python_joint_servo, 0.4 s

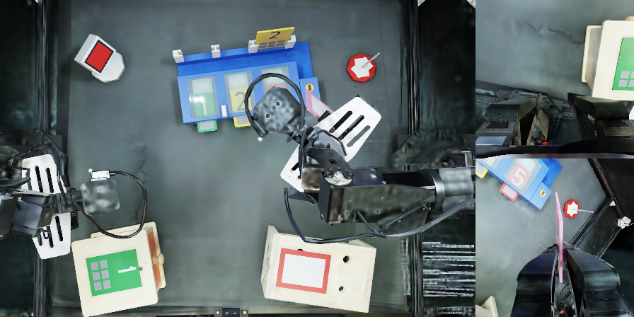R joints 3 0 -4 -30 105 38, 83 -152 285, 49 -18 -85, 64 -59 49, 3. L joints -14 -29 32 0 86 -26, -46 283 205, -1 0 -100, -98 -20 0, 29. Camera -1 1 853, 5 -2 -100, 0 -100 2
right.servo_j([0.051, -0.009, -0.066, -0.518, 1.828, 0.672])
right.gripper.move(0.003)
left.servo_j([-0.240, -0.514, 0.557, 0.002, 1.507, -0.455])
left.gripper.move(0.029)

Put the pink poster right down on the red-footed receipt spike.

right.servo_j([0.195, -0.198, 0.312, -0.729, 1.780, 0.627])
right.gripper.move(0.000)
left.gripper.move(0.030)
